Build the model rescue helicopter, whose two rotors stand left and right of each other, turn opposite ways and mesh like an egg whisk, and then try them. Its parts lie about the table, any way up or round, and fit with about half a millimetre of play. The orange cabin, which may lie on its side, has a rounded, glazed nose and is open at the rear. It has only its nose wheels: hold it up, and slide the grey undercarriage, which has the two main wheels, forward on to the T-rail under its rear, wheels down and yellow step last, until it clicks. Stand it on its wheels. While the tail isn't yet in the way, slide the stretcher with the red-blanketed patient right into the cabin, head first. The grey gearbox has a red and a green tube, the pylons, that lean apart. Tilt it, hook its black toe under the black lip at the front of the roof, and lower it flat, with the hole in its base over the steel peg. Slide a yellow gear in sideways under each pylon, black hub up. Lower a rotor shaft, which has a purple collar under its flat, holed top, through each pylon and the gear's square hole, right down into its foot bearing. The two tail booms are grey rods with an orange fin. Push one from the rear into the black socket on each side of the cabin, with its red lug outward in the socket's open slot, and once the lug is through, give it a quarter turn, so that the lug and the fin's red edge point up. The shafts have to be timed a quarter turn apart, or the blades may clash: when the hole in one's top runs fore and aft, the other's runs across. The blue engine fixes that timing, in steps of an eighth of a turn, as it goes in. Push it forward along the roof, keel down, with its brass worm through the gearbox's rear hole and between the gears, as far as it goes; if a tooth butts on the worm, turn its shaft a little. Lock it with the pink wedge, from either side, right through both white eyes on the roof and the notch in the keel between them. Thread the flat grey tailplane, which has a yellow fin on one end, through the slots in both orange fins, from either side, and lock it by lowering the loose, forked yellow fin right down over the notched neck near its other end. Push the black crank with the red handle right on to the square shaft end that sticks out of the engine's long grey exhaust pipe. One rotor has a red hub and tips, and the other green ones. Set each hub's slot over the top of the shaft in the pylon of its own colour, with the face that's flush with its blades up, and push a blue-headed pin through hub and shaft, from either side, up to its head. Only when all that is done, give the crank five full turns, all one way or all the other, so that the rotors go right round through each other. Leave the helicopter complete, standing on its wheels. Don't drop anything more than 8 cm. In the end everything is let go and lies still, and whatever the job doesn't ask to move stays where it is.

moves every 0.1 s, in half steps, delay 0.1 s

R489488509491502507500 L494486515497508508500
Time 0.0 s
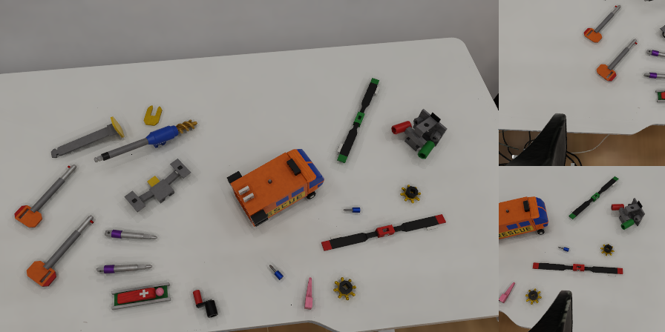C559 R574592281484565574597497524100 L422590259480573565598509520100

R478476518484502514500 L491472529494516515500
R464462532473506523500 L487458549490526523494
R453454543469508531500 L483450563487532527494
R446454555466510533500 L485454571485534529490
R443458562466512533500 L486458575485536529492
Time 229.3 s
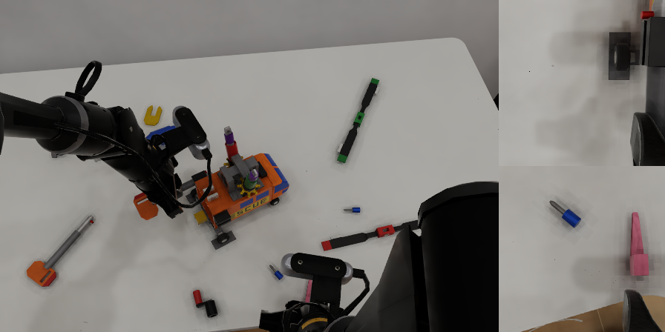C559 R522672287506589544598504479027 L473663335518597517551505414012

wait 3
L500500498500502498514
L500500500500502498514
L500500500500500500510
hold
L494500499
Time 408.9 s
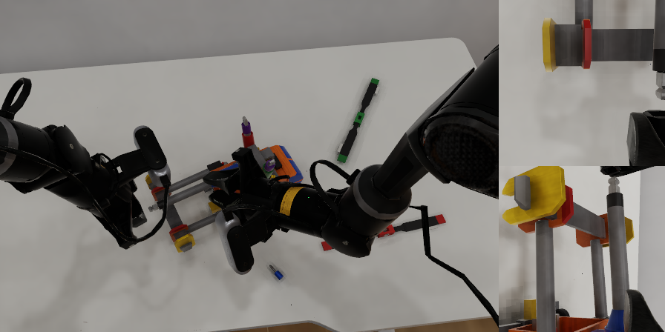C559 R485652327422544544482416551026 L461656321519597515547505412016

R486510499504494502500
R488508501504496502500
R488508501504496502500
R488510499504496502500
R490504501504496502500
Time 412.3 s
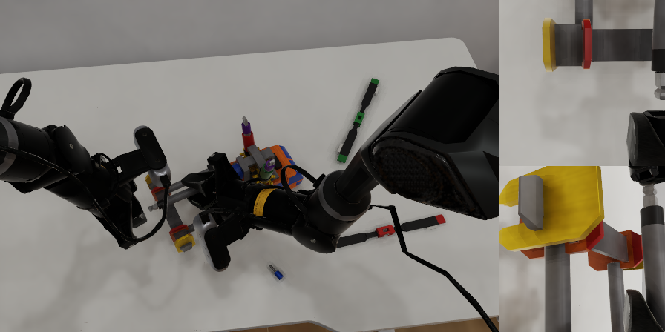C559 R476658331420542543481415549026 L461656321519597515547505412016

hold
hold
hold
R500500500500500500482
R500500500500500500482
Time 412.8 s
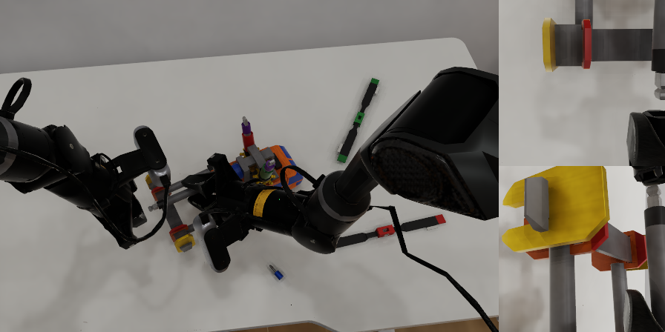C559 R476659331420542543481415549016 L461656321519597515547505412016

R500500500500500500492
R500500500500500500495
R500500500500500500495
R500500500500500500495
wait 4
L506500503
L510498505498502500490
L510498505
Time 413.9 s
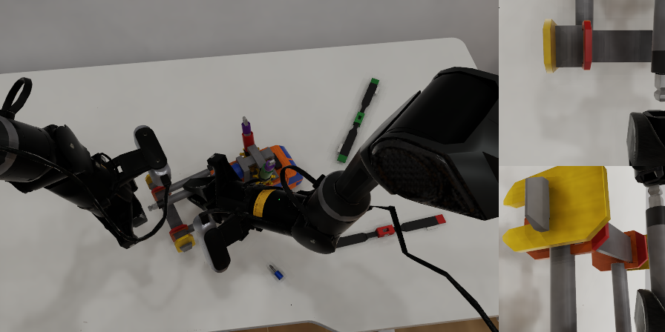C559 R476659331420542543481415549013 L462655321519597515547505412016

L506500503
hold
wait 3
L502498500
L504496502
L508498503
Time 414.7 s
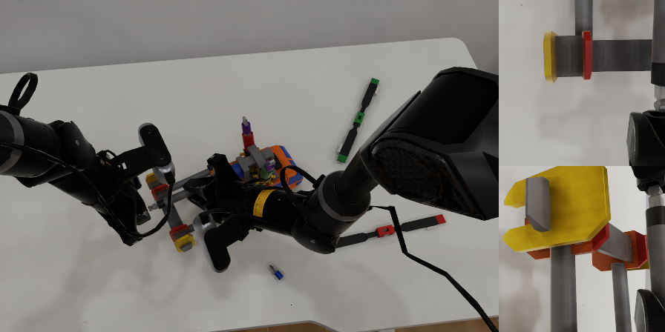C559 R476659331420542542481415549013 L463655321519597514546504411016

L512498505
L508500505
L506500503
hold
hold
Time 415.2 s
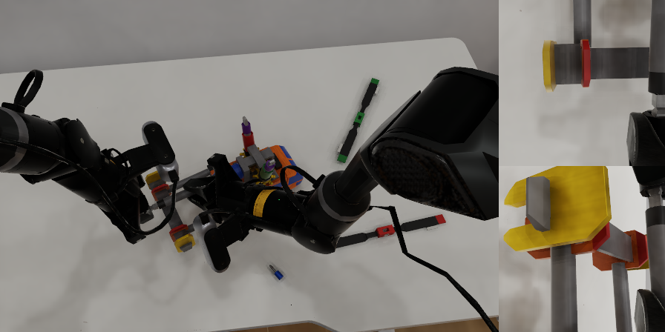C559 R476659331420542543481415549013 L464655322519597514546504411016

hold
hold
hold
hold
hold
hold
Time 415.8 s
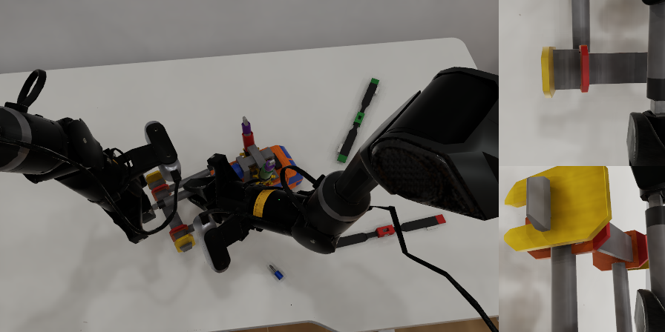C559 R476659331420542543481415549013 L465655322519597514545504411016

L502500502
L506500505
L509500507502498498490
L509500507
L511502507
L513502507
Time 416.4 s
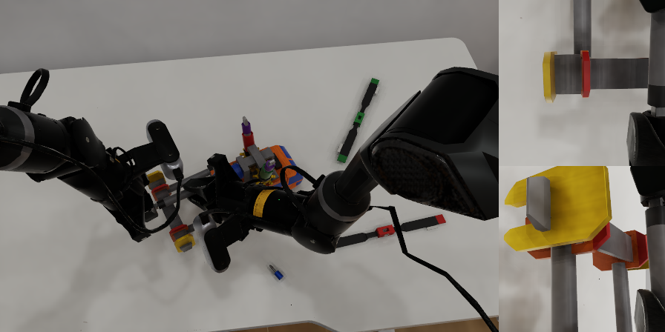C559 R476659331420542543481415549013 L466655323519597514546504411016

L511502507
L506502503
L506500505
L506500505
L506500505
L506500505
L506500505
L506500503
L504500502
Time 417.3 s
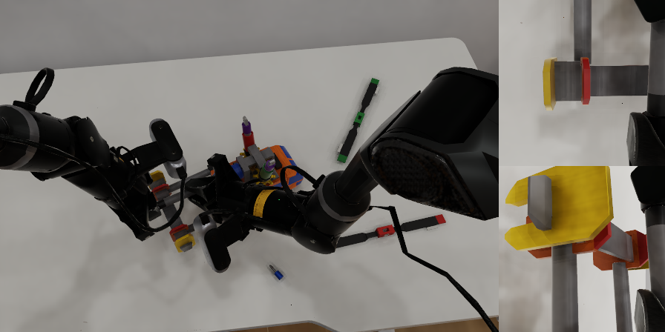C559 R476659331420542543481415549013 L467655323519597514546504411016

L504500502
L504500502
L504500502
L504500502
L504500502
L504500502
L504500502
hold
R500500500500500500514 L504500502502500498514
R500500500500500500513 L504500502502500498510
R500500500502500498508 L502500502500500498506
L494498501
L490498499
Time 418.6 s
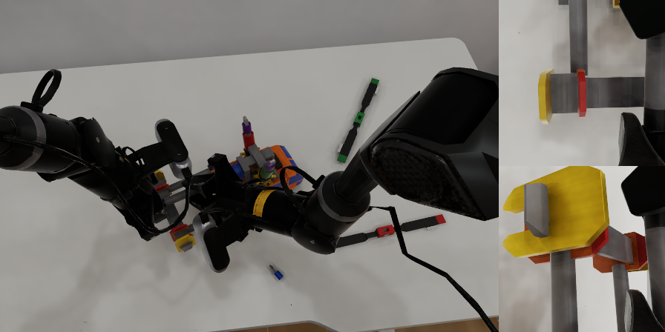C559 R476659330420542542482415550025 L468656324520597515545504411026

L490498497
R514494497 L490488495
R525490495 L491478493500500500500
R529488493 L491472491
R521490496 L493478489
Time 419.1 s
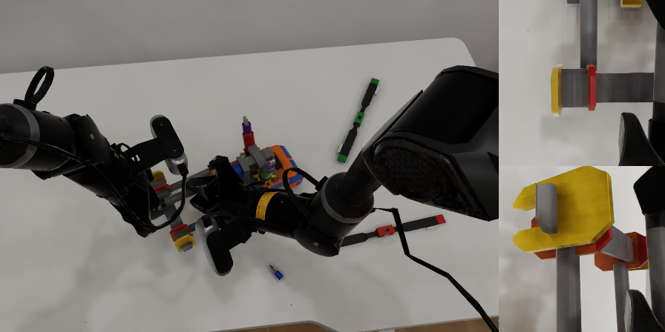C559 R478658329420543542481415549025 L467653325521596517547506412026

R519490496 L493482489
R519490496 L493484487
R519490494 L493482487
R519490494 L493482487
R519490492 L493482487
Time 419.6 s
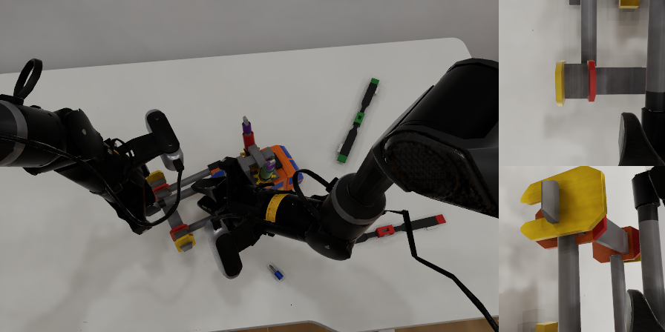C559 R481656328420543543481415549025 L466650324520596517546506412026

R519490494 L493482489
R512492497 L495488489
R508494499 L495492489
R506496501 L495494491
R506498501 L497496492
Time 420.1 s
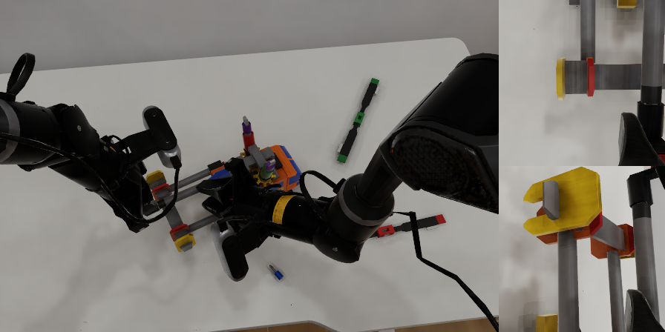C559 R482655327420542543481415549025 L466649324521596517546506412026

R506498501 L497496492
R506498501 L497496492
L497496492
L499498494
hold
hold
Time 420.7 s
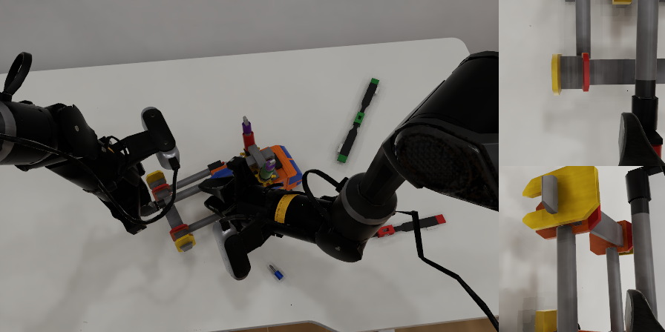C559 R483655327420542543481415549025 L466648323520597516546505411026

hold
hold
R500472498 L494482497500498500500
R500446498498502502500 L486466495500496500500
R508428505492506501500 L479460490500488498500
R517426514484512500500 L473464487502482498500
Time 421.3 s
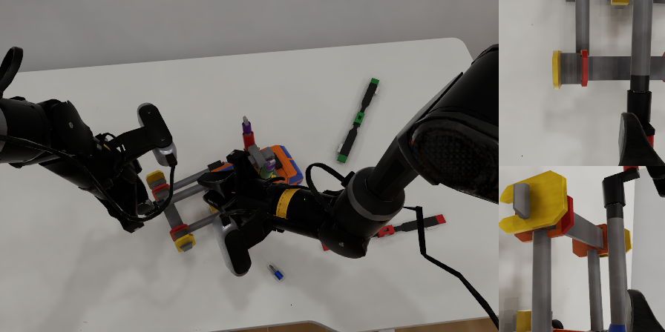C559 R483646328420540544483414548025 L464644322520597517548505412026

R524430517478516500500 L469470485502476498500
R521460512482514498500 L481482492502484498500
R526470521476520498500 L475482489504478496500
R535468532468526499500 L467480485504472496500
R542470543460534500500 L460478480507464495500
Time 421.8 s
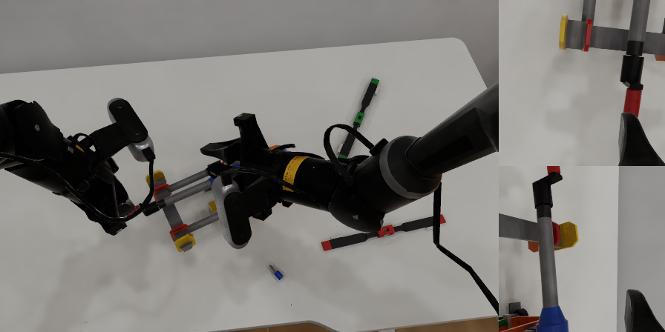C559 R488633333426547548491422562025 L457638317518596520561504421026

R543472549460538502500 L457476484509458495500
R541480547461538504500 L472484495508470497500
R541486547461538504500 L487492505506482497500
R541490547463540504500 L497496510506492499500
R539492546463540504500 L499498510504496500500
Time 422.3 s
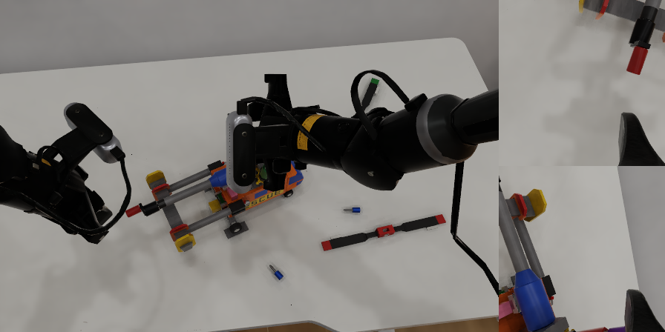C559 R496629341437556553510438578025 L452636315517596524572505431026

R540494544465542506500 L499496512504496500500
R542496545465542506500 L499496512
R544498545467542507500 L499498510
R544498545467544509500 L499498510
R544500543467544509500 L499498506
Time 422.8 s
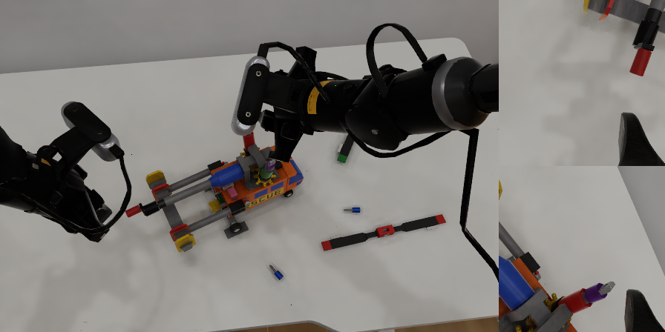C559 R504628349450566556535457583025 L452636315516595526574505433026

R544502541469546507500
R546504539469546507500
R546506537471544507500
R547510535469546509500
R547516533469546509500
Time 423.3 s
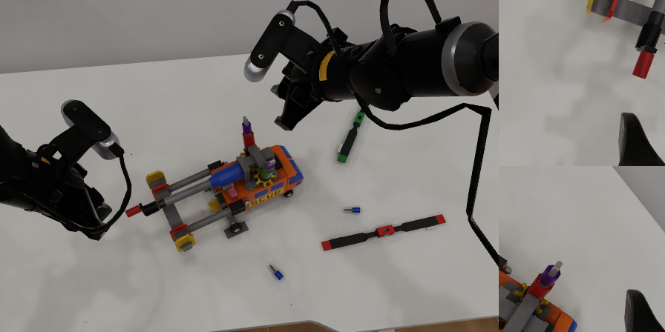C559 R514626359465574557564475573025 L452635316516595526574506433026

R547520531469548509500
R547522529471548509500
R547522529471550507505
R547524527473548507505
R549524527475548505500
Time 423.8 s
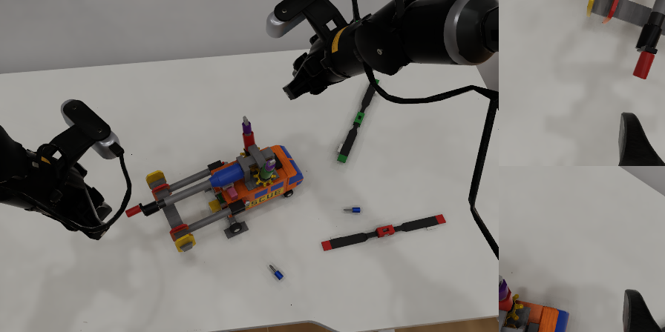C559 R522628365477581554584489553029 L452635316516595526574506433026

R550526525475548505500
R550528525475548505500
R550530523477548506500
R550534523477550506500
R550536521477550506500
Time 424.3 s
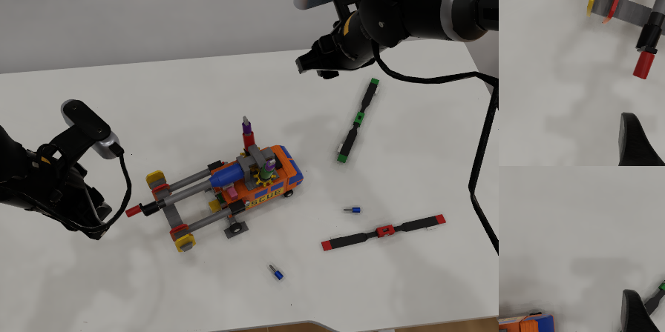C559 R532632371489587548597499524029 L452635316516595526574506433026

R550540521477550506500
R552544522479550504500
R550550519479550504500
R550556517479552504500
R550566517482550502500
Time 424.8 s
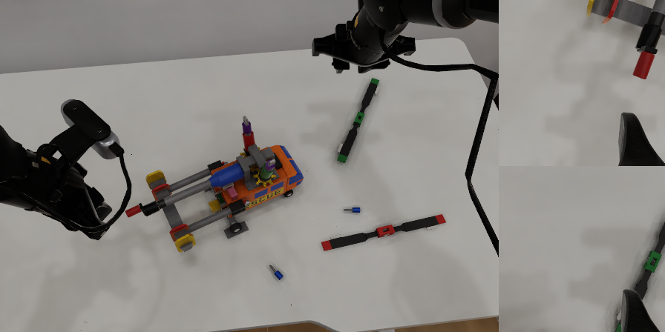C559 R543641377502592538599504486029 L452635316516595526574506433026

R552574518482550502500
R537556510486536501500
R531560507488530501500
R527570507490528499500
R527578509490528499500
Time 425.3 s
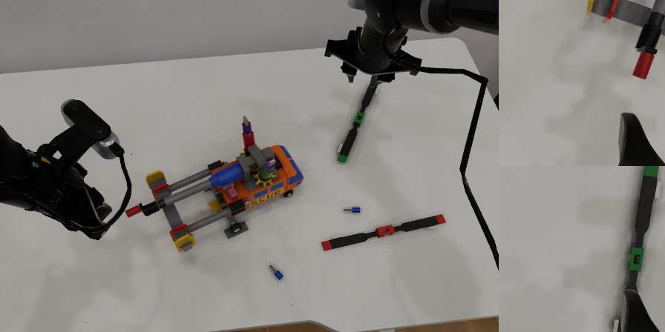C559 R549652381508594532594504465029 L452635316516595526574506433026

R524562502490522499500
R518554500492514499500
R512548499494510499500
R508548499496508500500
R504544500496506500500
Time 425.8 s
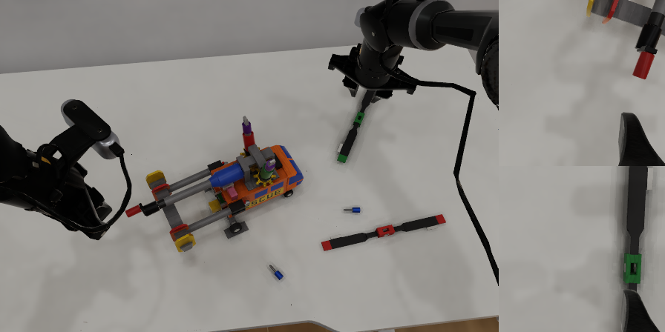C559 R553663381511596527590502456029 L452635316516595526574506433026

R504536502
R504528502
R504524502
R504524502498504500500
R502524502
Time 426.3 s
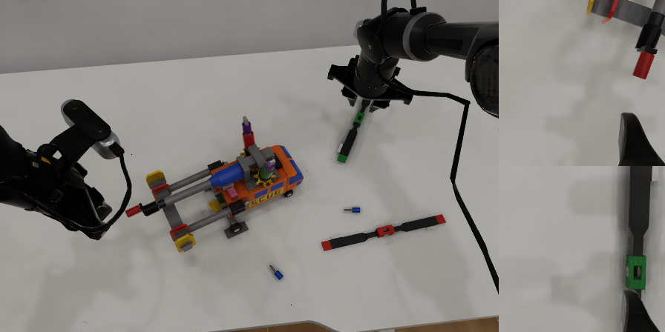C559 R553669381511596526589502455029 L452635316516595526574506433025

R502524502498506500500
R502520500
R502514500
R502508500
R502506500
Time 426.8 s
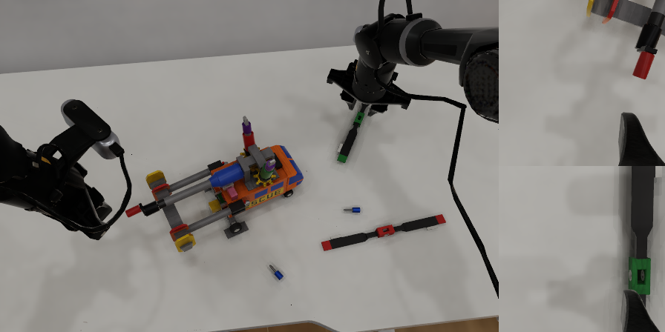C559 R553671381512596526588502453029 L452635316516595526574506433025

R502506500
R502506500
R502504498
hold
hold
